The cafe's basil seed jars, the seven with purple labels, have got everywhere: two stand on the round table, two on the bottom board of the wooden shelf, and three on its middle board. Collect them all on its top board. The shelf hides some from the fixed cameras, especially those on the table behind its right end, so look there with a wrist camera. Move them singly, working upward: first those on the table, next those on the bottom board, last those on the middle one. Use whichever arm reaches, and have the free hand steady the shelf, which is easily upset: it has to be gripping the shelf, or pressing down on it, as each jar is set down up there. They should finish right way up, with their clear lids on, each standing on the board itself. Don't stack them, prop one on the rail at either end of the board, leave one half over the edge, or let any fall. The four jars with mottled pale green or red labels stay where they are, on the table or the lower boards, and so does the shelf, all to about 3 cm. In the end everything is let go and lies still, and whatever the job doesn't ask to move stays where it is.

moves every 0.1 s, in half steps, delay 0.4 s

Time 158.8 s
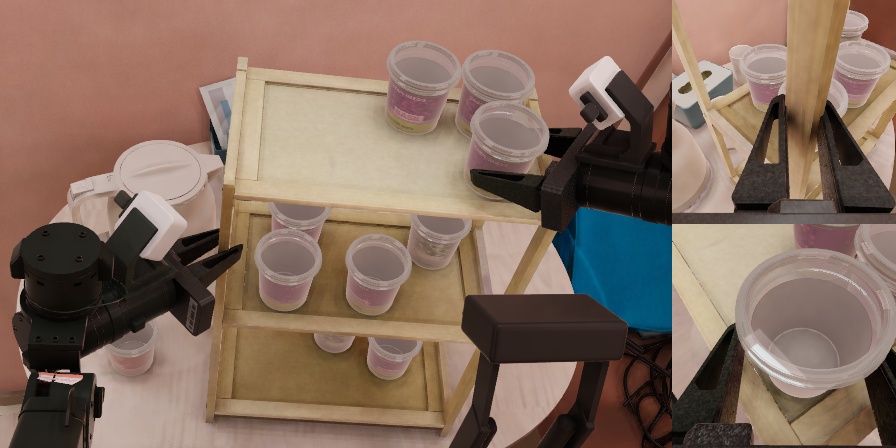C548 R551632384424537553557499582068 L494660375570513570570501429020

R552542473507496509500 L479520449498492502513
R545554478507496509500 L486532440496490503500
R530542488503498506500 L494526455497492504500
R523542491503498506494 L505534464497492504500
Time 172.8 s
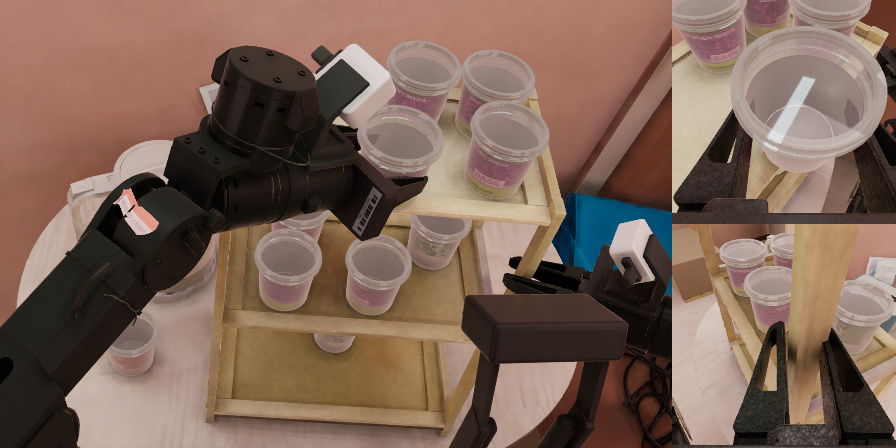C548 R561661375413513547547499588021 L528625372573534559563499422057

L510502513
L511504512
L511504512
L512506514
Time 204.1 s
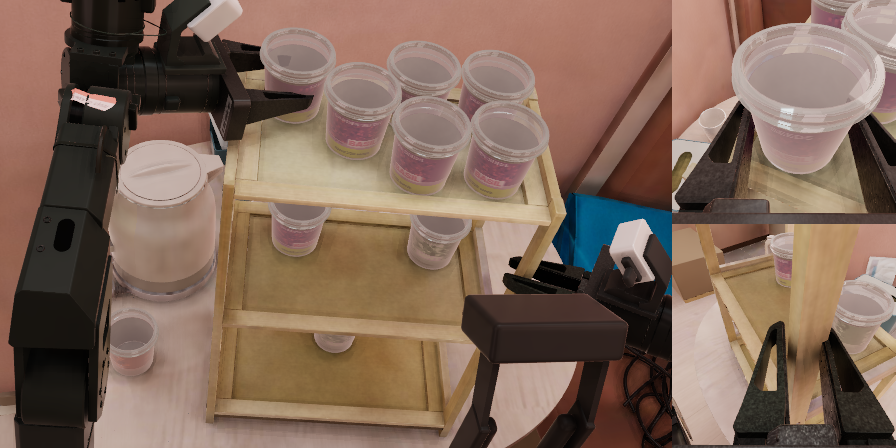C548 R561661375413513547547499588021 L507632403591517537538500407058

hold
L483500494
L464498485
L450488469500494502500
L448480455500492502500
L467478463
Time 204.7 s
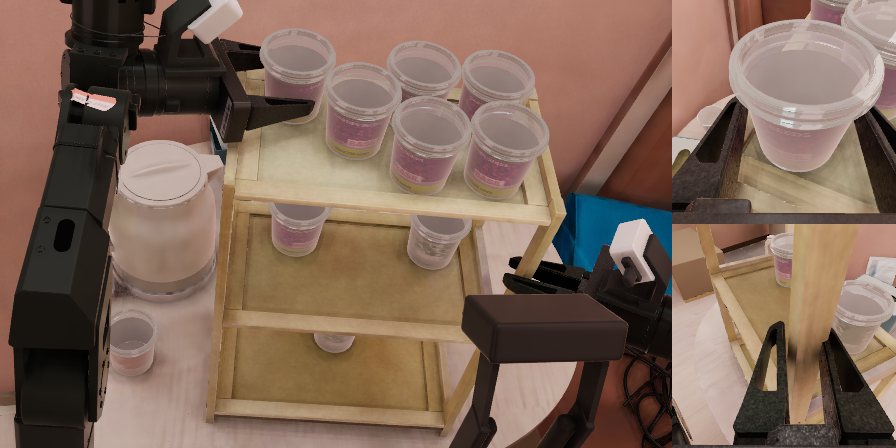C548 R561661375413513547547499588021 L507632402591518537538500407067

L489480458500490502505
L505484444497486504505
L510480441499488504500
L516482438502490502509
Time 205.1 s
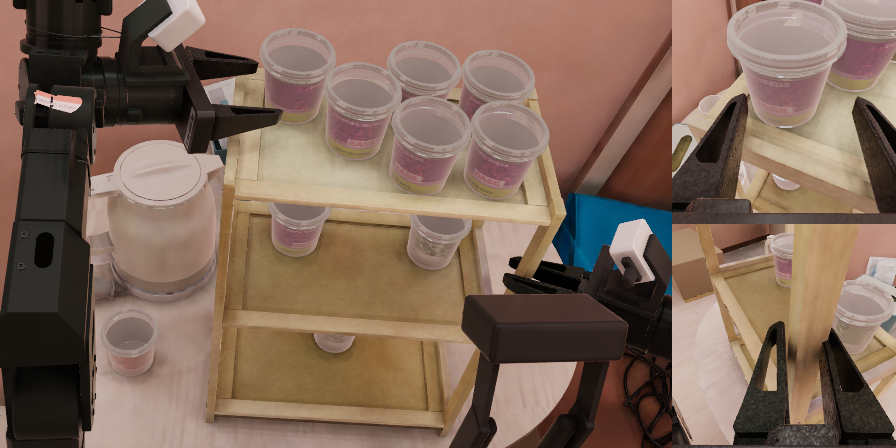C548 R561661375413513547547499588021 L499630396590518539539500408067

L523492436498486502508
L528496427497486504505
L519494448502494502500
L517502450500492502510
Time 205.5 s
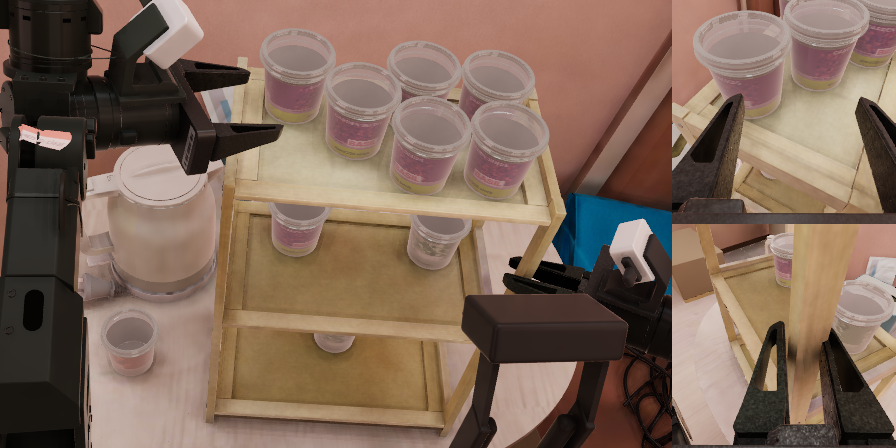C548 R561661375413513547547499588021 L499626386586520546547501412072

L517516448496484501509
L526514425500486502505
L520504442504494501500
L513518447500494500500
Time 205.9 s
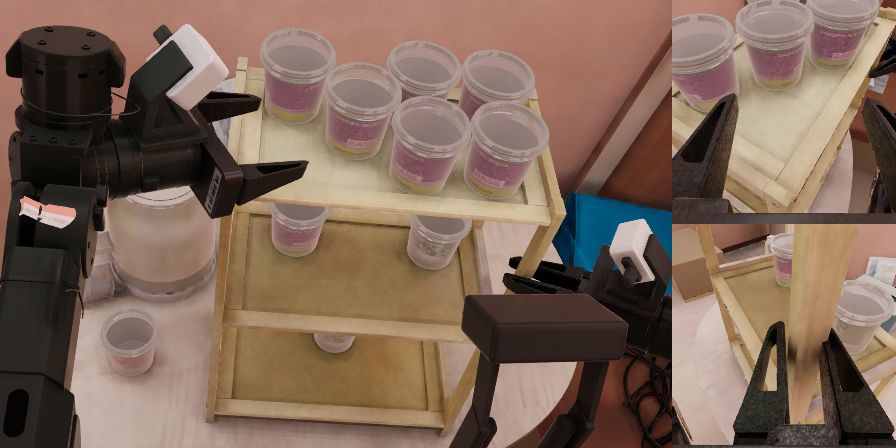C548 R561661375413513547547499588021 L503625375581522554555501416080

L509538451498484500500
L511532449498490500500
L508538457502492500500
L501560474500482502500
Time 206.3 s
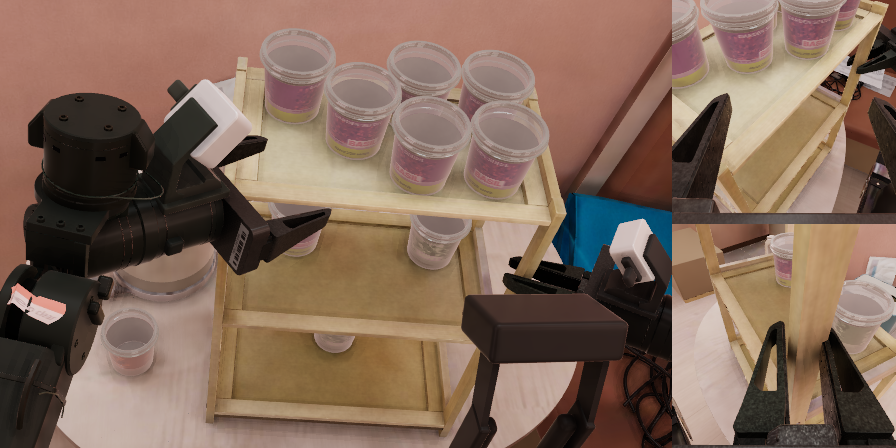C548 R561661375413513547547499588021 L506627365575522562563501422086

L508580485496482501500
L514578500498482500500
L513564508498486502500
L516562514497484504500
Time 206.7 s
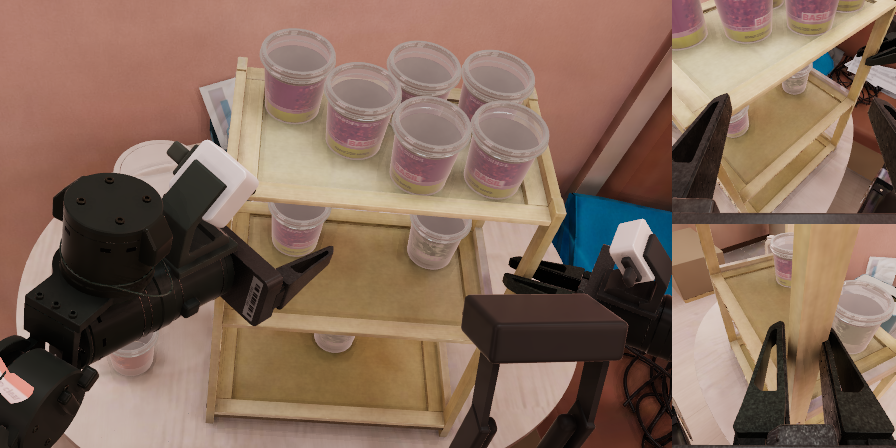C548 R561661375413513547547499588021 L506633358566522572574501432086

L516562528498476502500
L523562527498480502500
L522570533497476504500
L519564539500472502500
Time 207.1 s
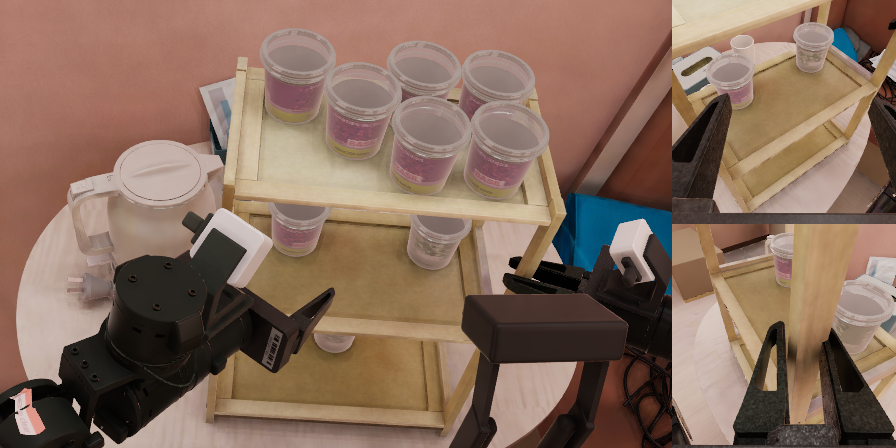C548 R561661375413513547547499588021 L507646358557523579581500442086

L520560533497478504500
L516558534497476504500
L511558542502472502500
L509550536500478502500
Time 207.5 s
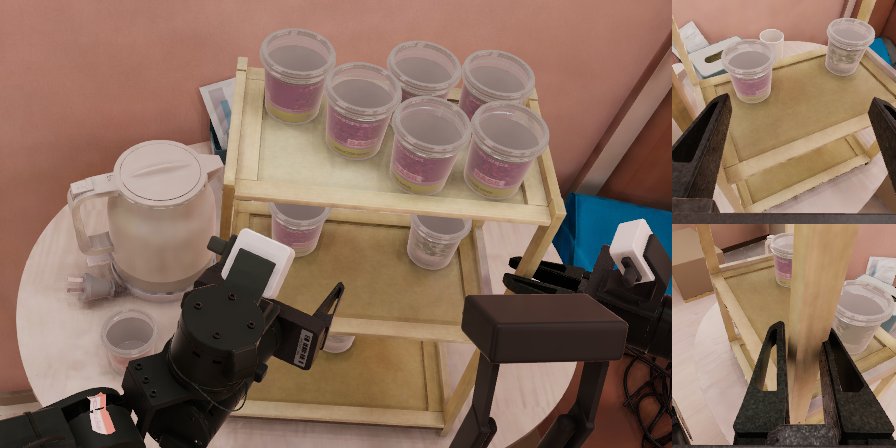C548 R561661375413513547547499588021 L509657366539522590592499461086

L503550541497478504500
L496538546502474500500
L497534538502478502500
L498530532500484502500
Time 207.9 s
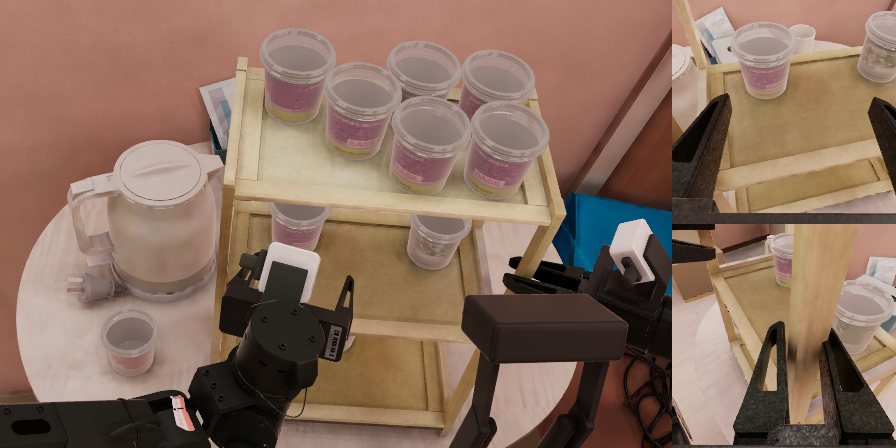C548 R561661375413513547547499588021 L512665373523521595597498477086

L496520532500486500500
L492516529500486500500
L495514524500488502500
L496506516502492502500
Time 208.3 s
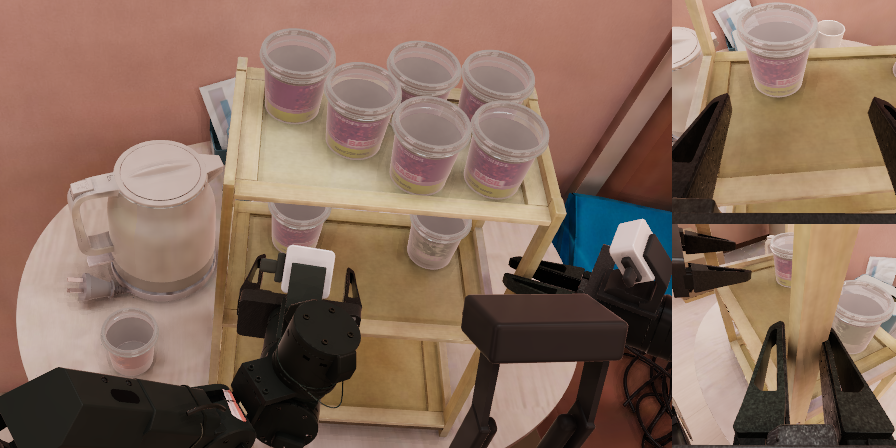C548 R561661375413513547547499588021 L513674381508521597600499492086

L496504514502494500500
L496506514500494500500
L496508516500492502500
L496508516500492500500
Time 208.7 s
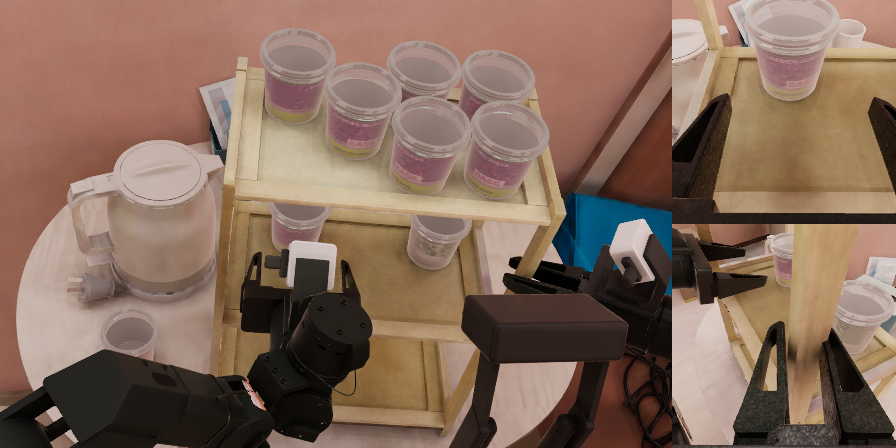C548 R561661375413513547547499588021 L512677385500522598600500500086

L496508516500492500500
L494504513
L497502508
L497500504
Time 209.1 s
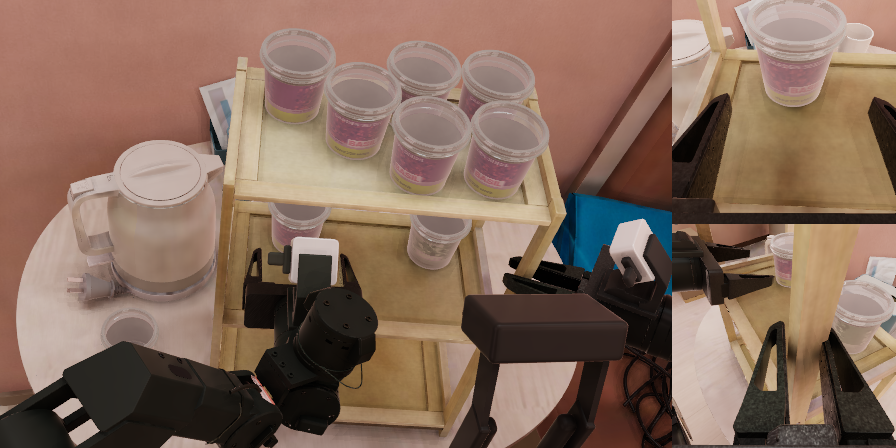C548 R561661375413513547547499588021 L511678388496521598600500504086

hold
hold
L498500518
L497502534
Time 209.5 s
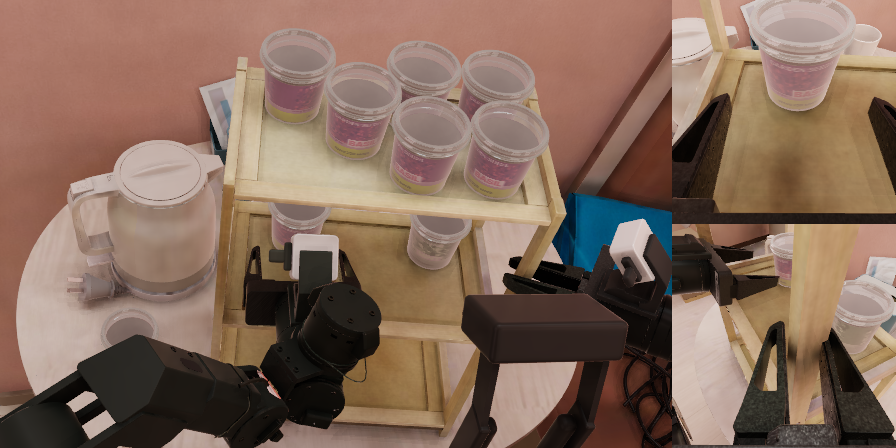C548 R561661375413513547547499588021 L511679389493521598600500507086

L496502544
L496504544
L494502542
L495504538
L497502526
L497502520500500500485
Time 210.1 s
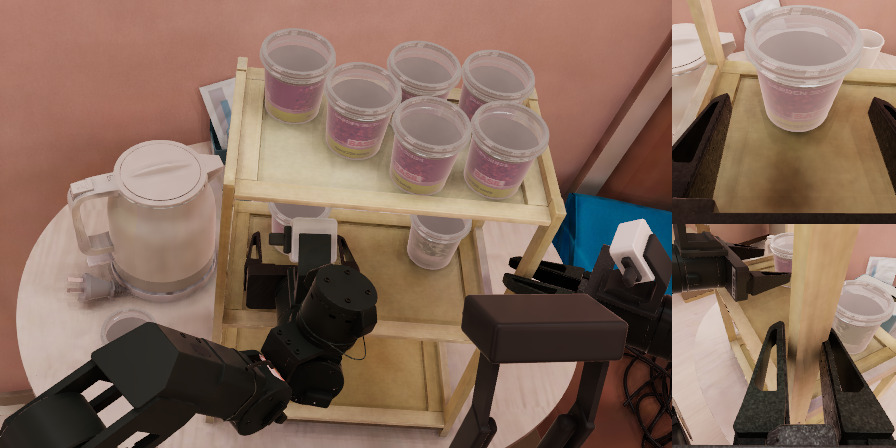C548 R561661375413513547547499588021 L511680396493521598600500507086

L497502520500500500485
L498502514500500502491
L499500506500500502476
L500498500500500500477
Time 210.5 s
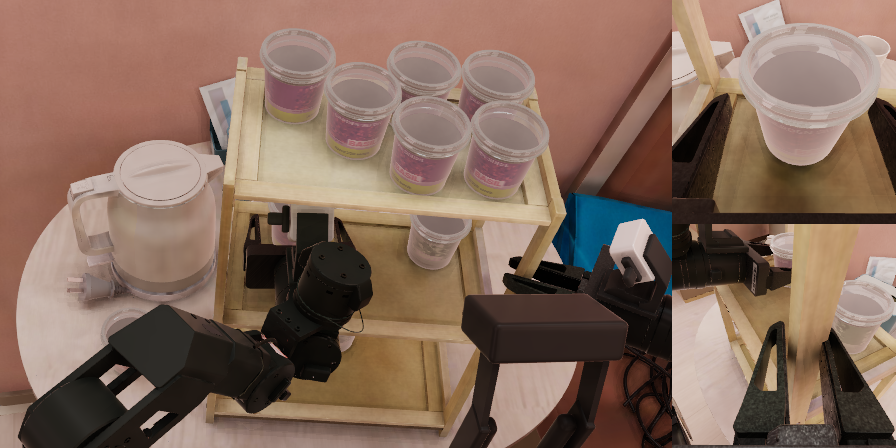C548 R561661375413513547547499588021 L510680402493521598600499507084

L500500500500500500487
L500500500500500500492
L500500500500500500492
L500500500500500500492
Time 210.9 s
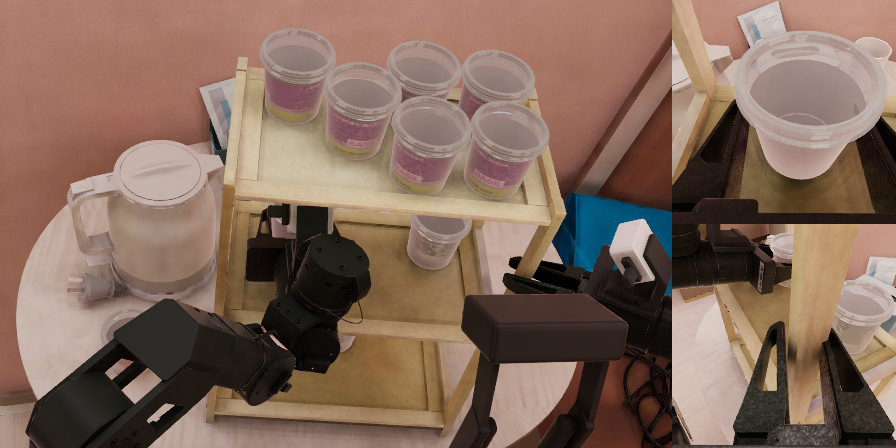C548 R561661375413513547547499588021 L510680404493521598600500507060

L498494500
L500490500
L500482500
L498474500
L498480500
L500490500
hold
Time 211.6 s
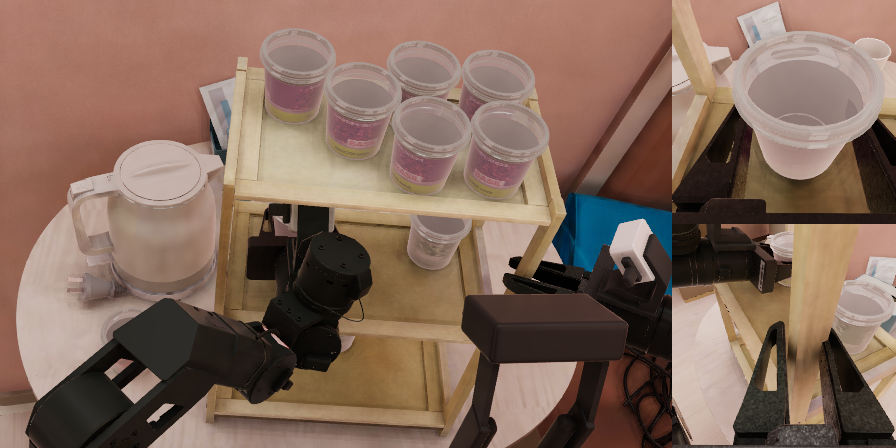C548 R561661375413513547547499588021 L510680404493521597600500507058

hold
L503498478502502500490
L508498459504504501490
L514494437504506501490
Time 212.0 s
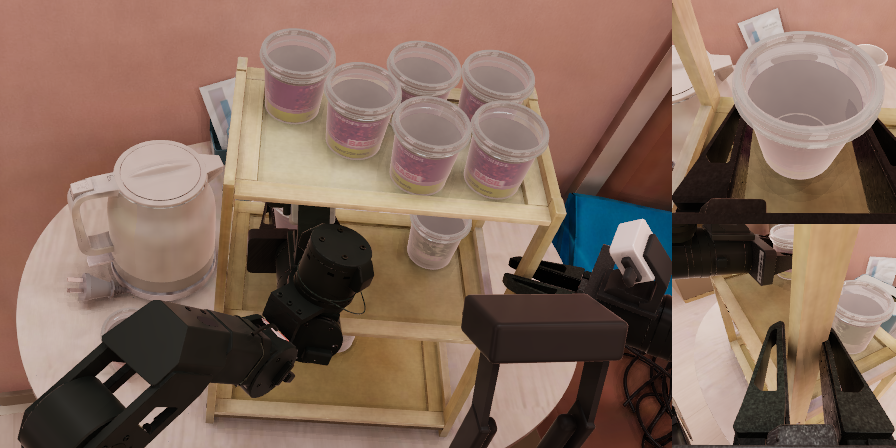C548 R561661375413513547547499588021 L510677404493521598600500507058

L516494427504508501490
L511494449504506501490
L507490448502508500490
L506486438502510500490
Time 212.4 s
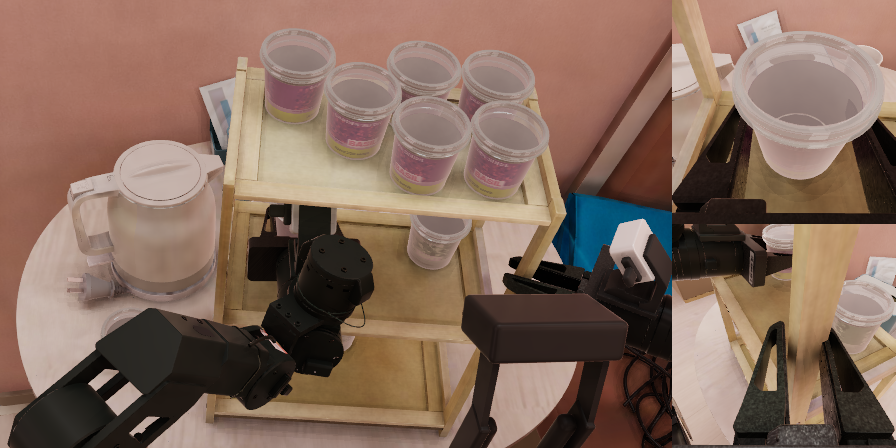C548 R561661375413513547547499588021 L511676399494519598600499506058

L507482430502510500490
L501480432500510500490
L501476430498514500490
L497468429500514500490
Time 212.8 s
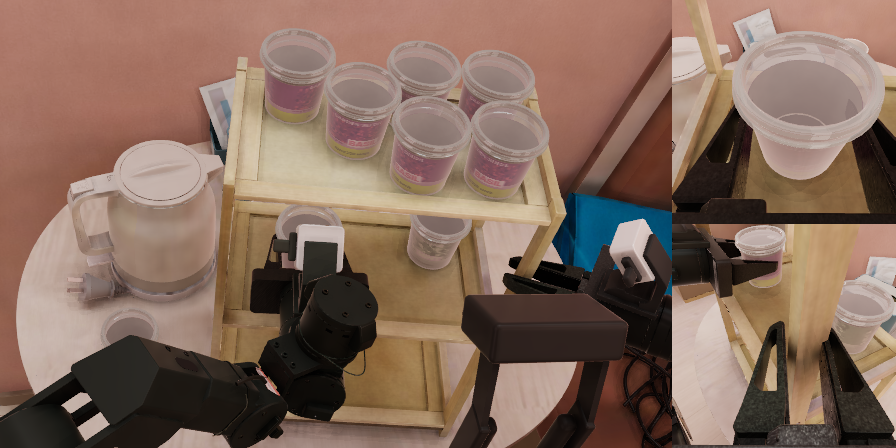C548 R561661375413513547547499588021 L513674388498517599600499502058

L490452424498516500490
L485438419496520499490
L477416430498522498490
L471408444496520497490
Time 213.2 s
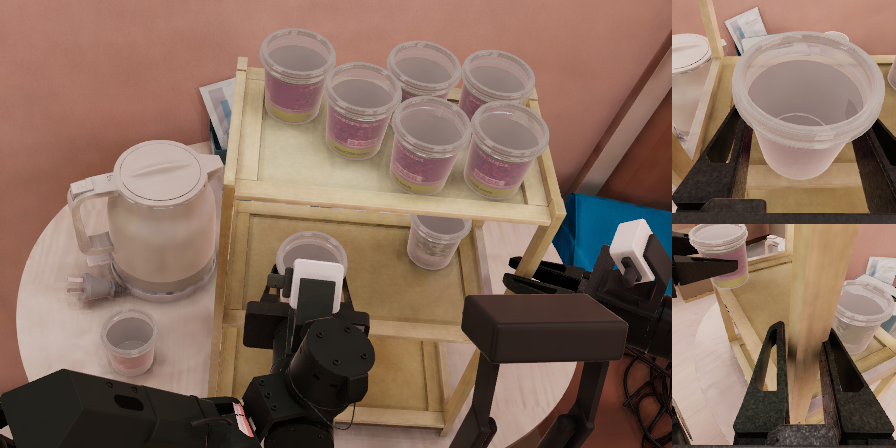C548 R561661375413513547547499588021 L513671377504517599600500496058

L463402461496516497490
L461392473498514498490
L461390491501508496490
L463388503501506496490
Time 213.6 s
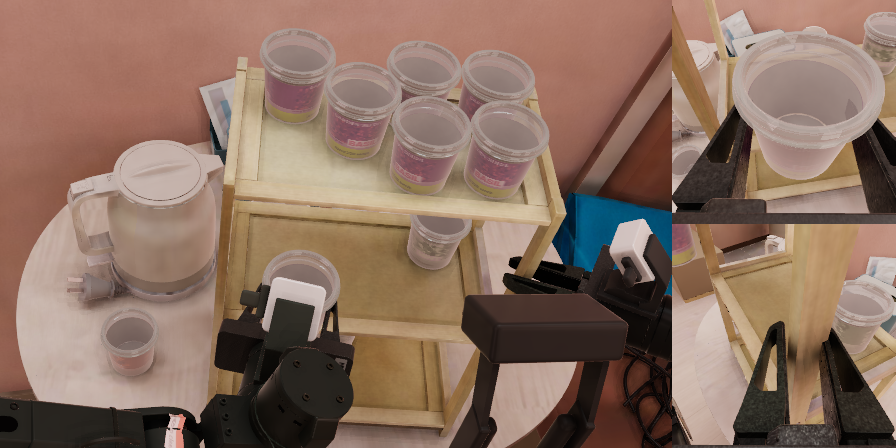C548 R561661375413513547547499588021 L510661362515519597599502484058

L482402532501498496490
L496412556501490496490
L513456570500488500490
L517488571500490500490
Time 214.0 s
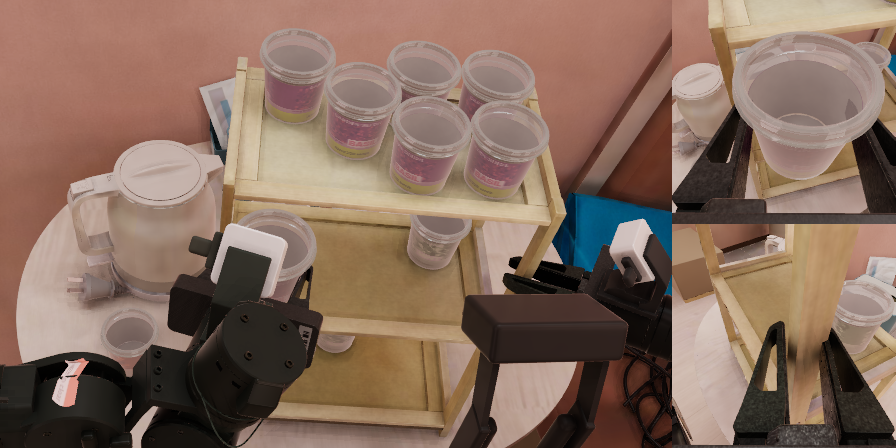C548 R561661375413513547547499588021 L502639357524521595597501475058

L511502556500492500490
L508506545500494502490
L507508539
L503506535
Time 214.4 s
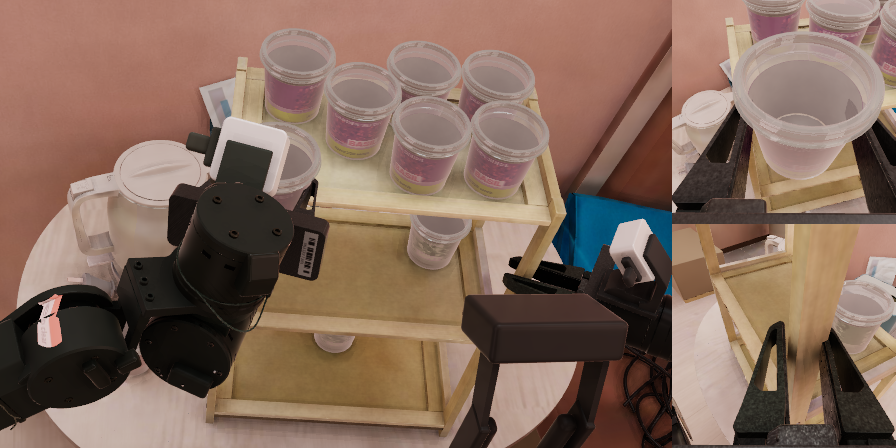C548 R561661375413513547547499588021 L502625366522520595597499477058

L502506529
L502506516
L502504512
L502504512
